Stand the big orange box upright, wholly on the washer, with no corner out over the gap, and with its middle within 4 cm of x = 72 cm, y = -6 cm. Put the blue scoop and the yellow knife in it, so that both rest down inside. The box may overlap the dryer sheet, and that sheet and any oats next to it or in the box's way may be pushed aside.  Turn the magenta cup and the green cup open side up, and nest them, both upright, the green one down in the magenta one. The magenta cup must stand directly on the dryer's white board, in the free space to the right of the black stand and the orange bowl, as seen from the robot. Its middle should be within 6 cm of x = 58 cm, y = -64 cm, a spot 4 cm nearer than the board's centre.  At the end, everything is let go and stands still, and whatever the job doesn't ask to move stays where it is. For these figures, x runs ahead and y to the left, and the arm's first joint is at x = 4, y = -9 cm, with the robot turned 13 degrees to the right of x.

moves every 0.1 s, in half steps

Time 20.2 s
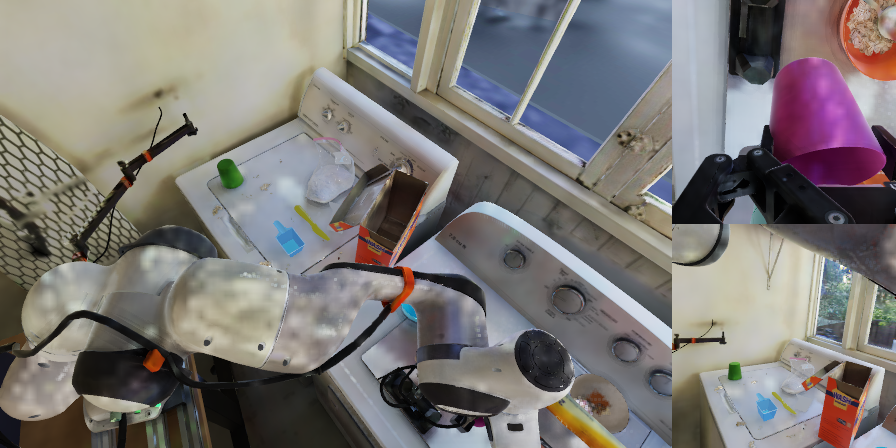C554 R570693276510599499572494569073e446601291

R546534452444494457490
R523534466447496459490
R508532475451498462490
R496530482463498469490
R491528483470498475490
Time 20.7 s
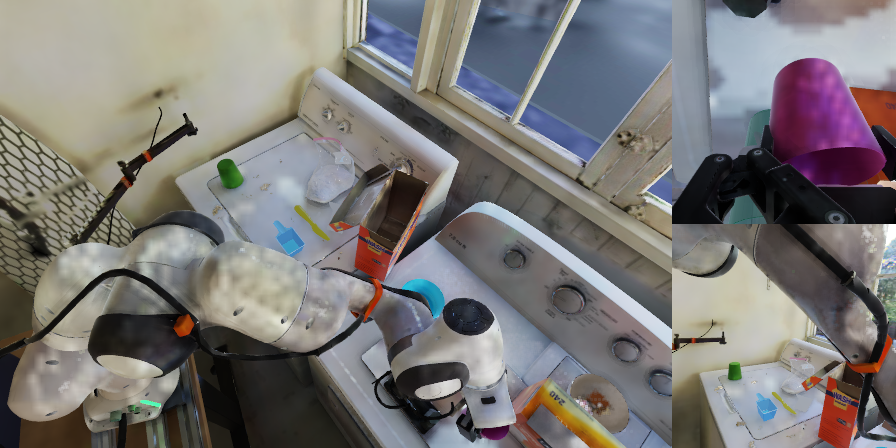C554 R578703270534589470568499573073e447602298

R489538487480500482490
R491546489487500487490
R493548493493502491490
R494544495495502493490
R496528496496502496490
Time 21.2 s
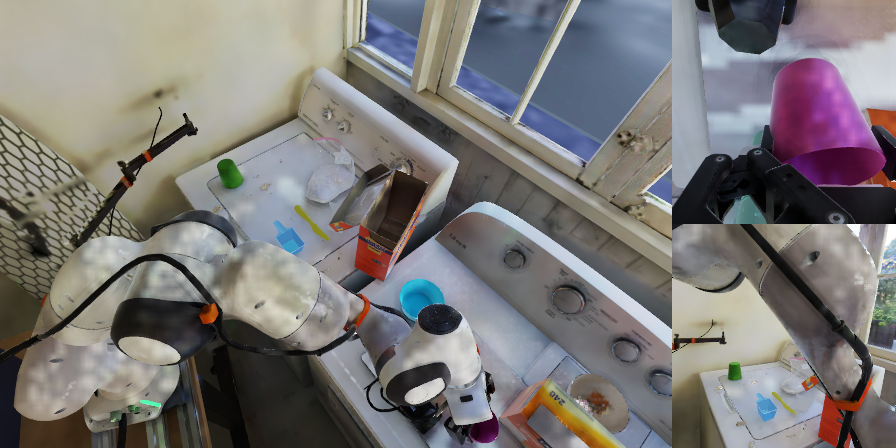C554 R577715269538585464568501573073e450606302

R496512498
R498494498
R496494498
R496494498
R496494500
R496494500498500496516
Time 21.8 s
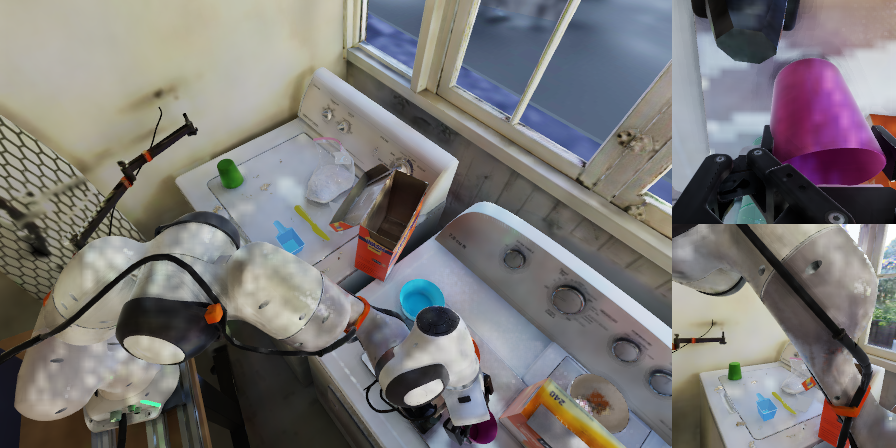C554 R577716269538585464568500573073e451607303

R496494498498500496516
R496494500498500498516
R494494499498500498510
R496492502
R496492502
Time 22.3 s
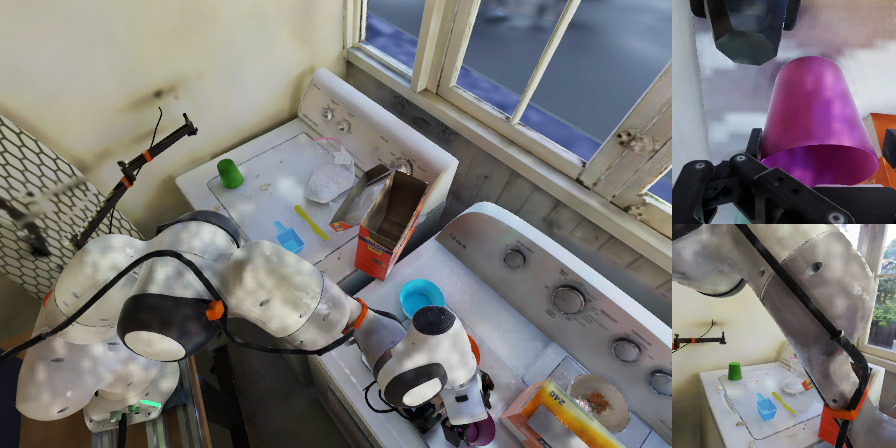C554 R577716269540584463568500573089e451607304

R496494500
R496494500
R496494500
R496494500
R496494502
R496496502
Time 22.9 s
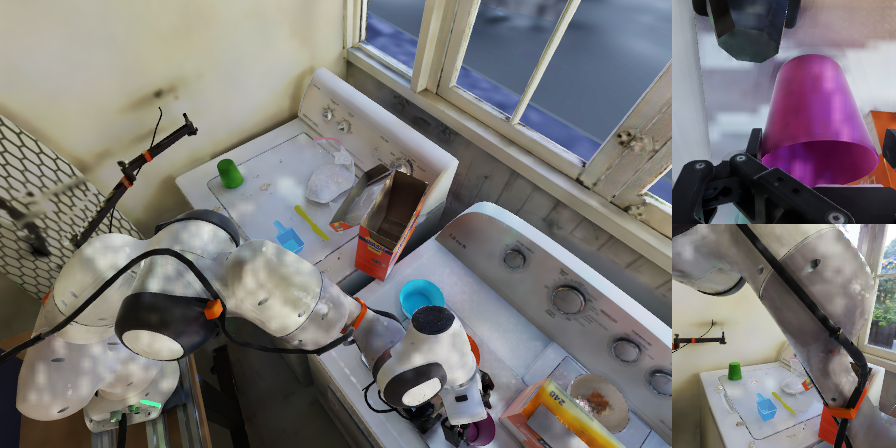C554 R577715268540584463568500573089e450606304

hold
hold
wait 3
R493478509
R482454518
R467422529
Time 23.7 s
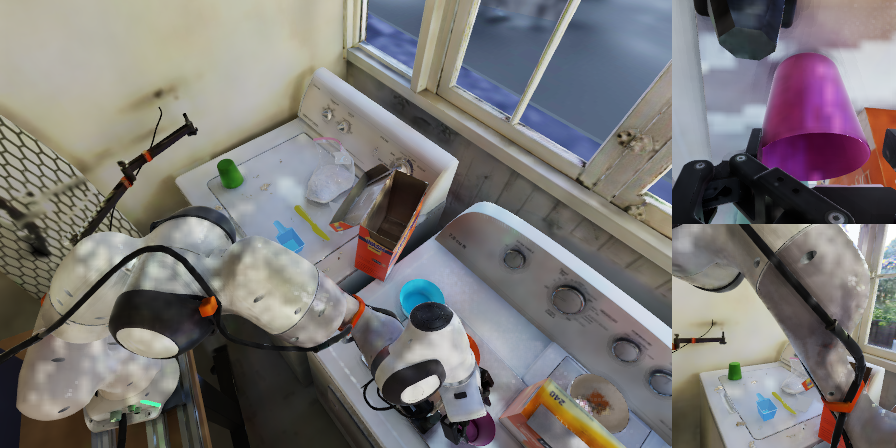C554 R576712270541584463568499574089e448604304

R453398536
R433400548501502508500
R419410557505502512500
R395434579510502519500
R377454597516500526500
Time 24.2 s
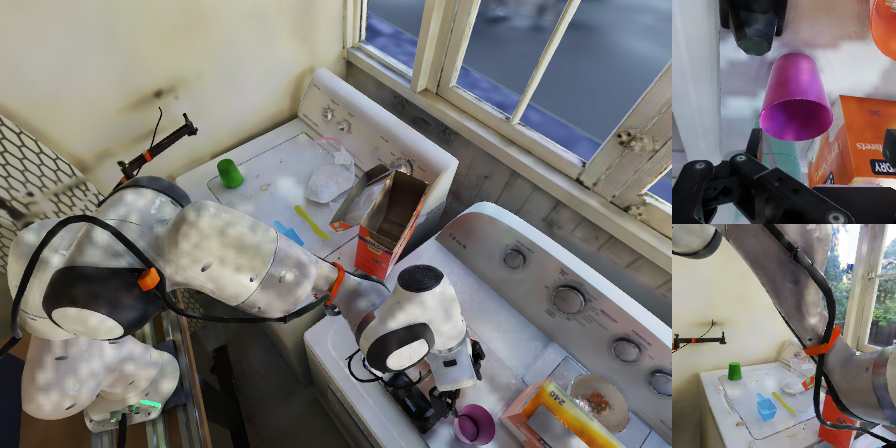C554 R566696281538586465568500574089e436591306

R363466614519498530500
R356466624521496532500
R356464626523496532500
R356462626523496532500
R358464624523496532500
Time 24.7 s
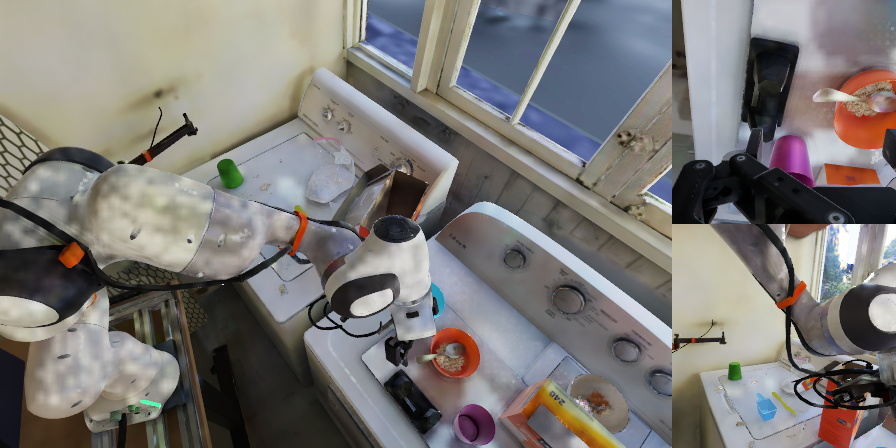C554 R542690305521595476567504574089e420581306

R362466624523496532500
R364468626523496530500
R368470627525496530500
R372472629525496530500
R374474629525496530500
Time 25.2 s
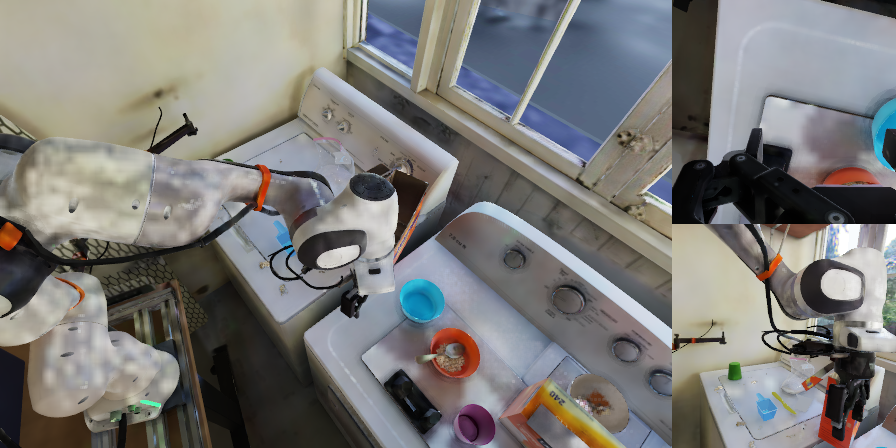C554 R517686329503599489565506576089e408576306

R378478632525496530500
R380480634525496530500
R383484636525496530500
R385484638525496530500
R387488641528496529500
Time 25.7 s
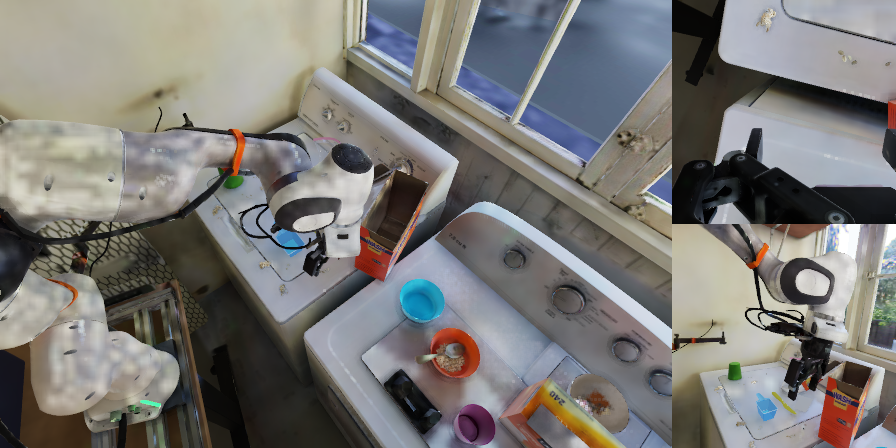C554 R493684354484599503562508578089e402574306

R389490643528498529500
R389496643527498531500
R391500645527498531500
R395506645525500530500
R398514650525500530500
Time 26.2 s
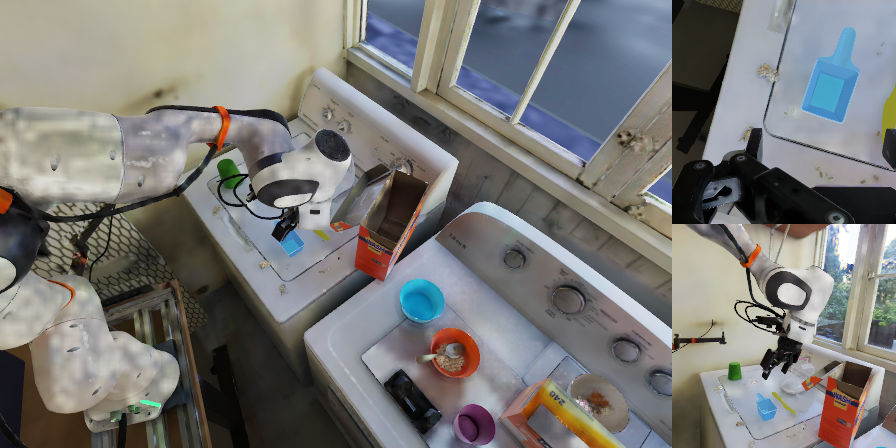C554 R470685380467593517559506581089e400574309

R404524652525500530500
R408530654525500530500
R414540655527500531500
R420544659528500529500
R425552662528500529500
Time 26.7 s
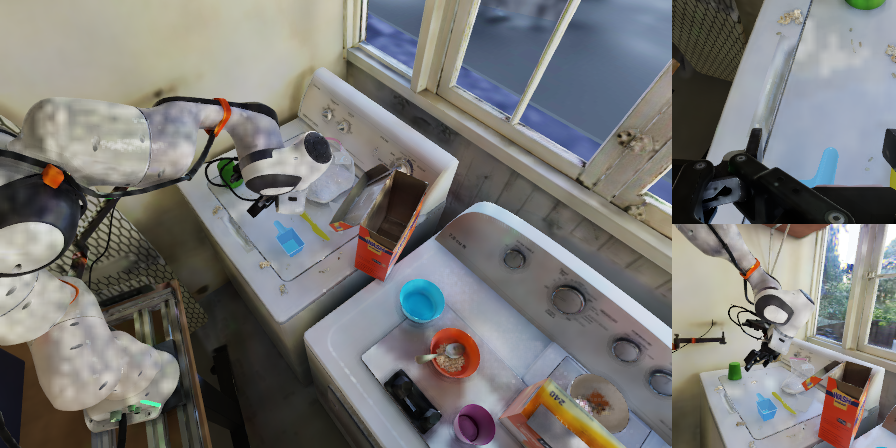C554 R448691405450582528556506582089e404577317

R429556666528500527500
R433558671530500527500
R436562673530500527500
R439562671530502529500
R441562671528502529500
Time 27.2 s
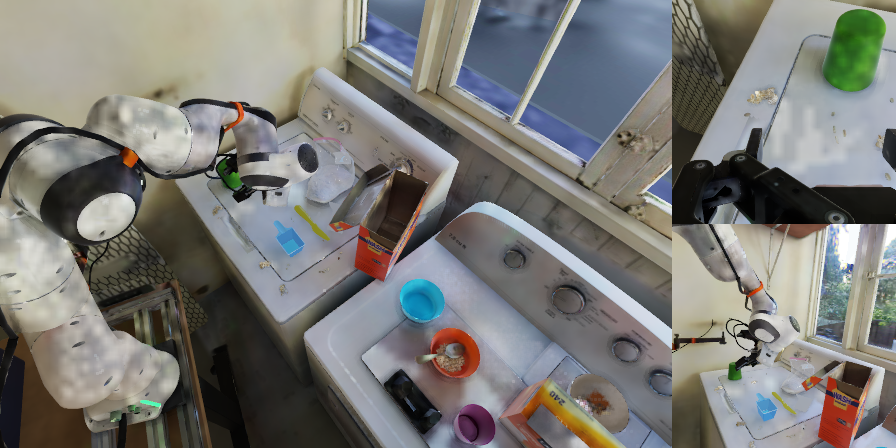C554 R430702430437568537554504584089e413584330

R452556656526502524500
R463548641524504520500
R482534613521504516500
R496522590517506512500
R505512575513506509500
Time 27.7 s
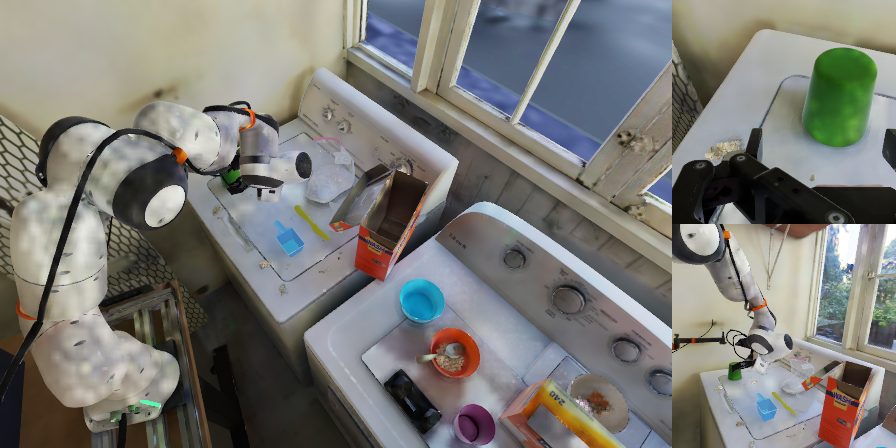C554 R419710447430557542553503585089e420594340

R508508567513506507500
R511504555512506505500
R514502547510506505500
R517500540508506503500
R519498538508506503500
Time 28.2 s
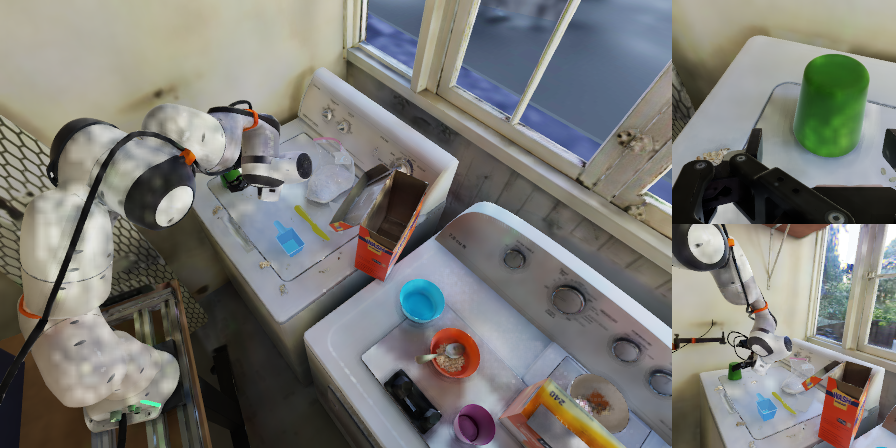C554 R418711450429555543553502585089e422596343

R517498536508506503500
R517500536508506503500
R515502529506506503500
R510504521
R505504510
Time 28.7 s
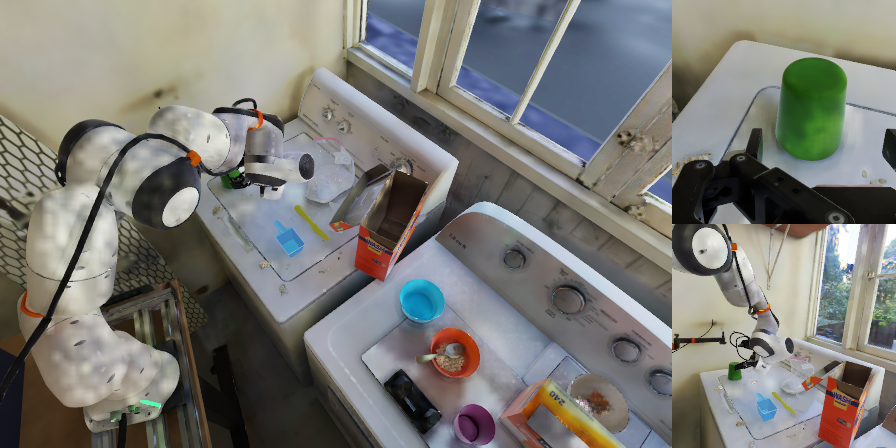C554 R421711454429553546555500584089e423598344

R502500504
hold
R498496498
R498496496
R498498496
R500498496
R501498494
R501498494
R499498494
R499498494
R499498494
R499498494
R499498494
R500498496
R500498496
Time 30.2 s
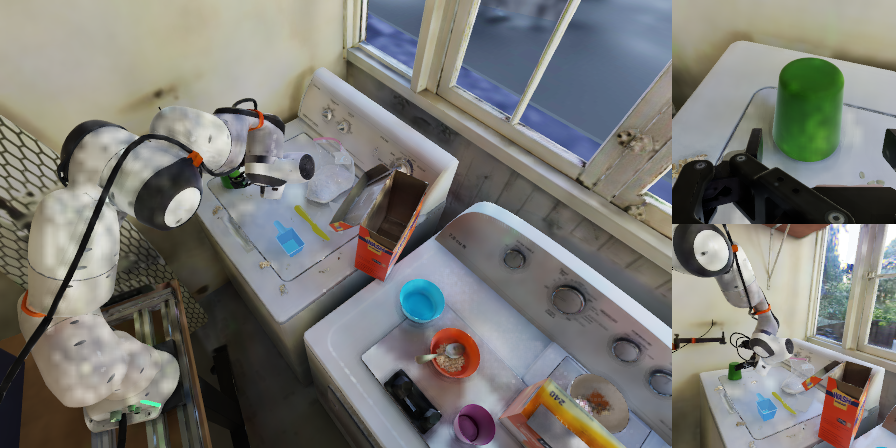C554 R420711454429553547555500583089e423598344

hold
hold
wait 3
R485512511
R470522519
R453534530
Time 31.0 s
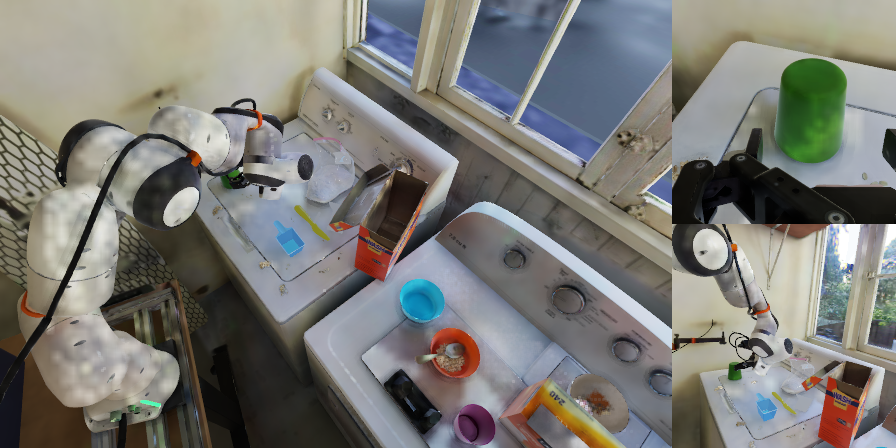C554 R419711455430553547556500583089e423598344

R442546539
R438554545
R440558547
R450552544
R462544541
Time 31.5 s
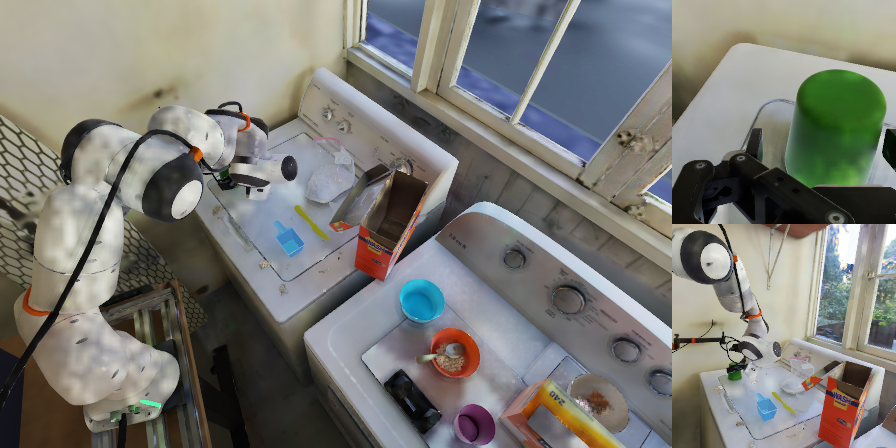C554 R408719459430554546555501583089e421601349

R477532538
R487522535
R495516530
R500512526
R500512524
